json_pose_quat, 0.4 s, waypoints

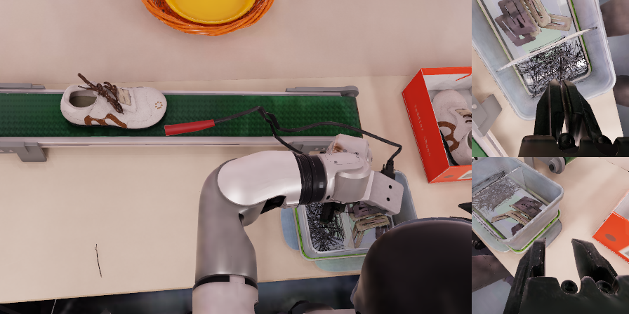R 228 -284 105, 57 58 -58, 71 -71 -2, 26. L 240 -71 101, -8 -19 -98, -94 34 1, 1. Camera -3 195 852, 40 -13 -91, -4 -99 12
{"right": {"position": [0.228, -0.284, 0.105], "rotation": [0.182, -0.823, -0.338, -0.420], "gripper": 0.026}, "left": {"position": [0.240, -0.071, 0.101], "rotation": [0.087, 0.574, -0.813, 0.053], "gripper": 0.001}}

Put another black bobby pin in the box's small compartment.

{"right": {"position": [0.228, -0.284, 0.104], "rotation": [0.181, -0.823, -0.337, -0.419]}, "left": {"position": [0.246, -0.066, 0.054], "rotation": [0.071, 0.613, -0.785, 0.047], "gripper": 0.014}}
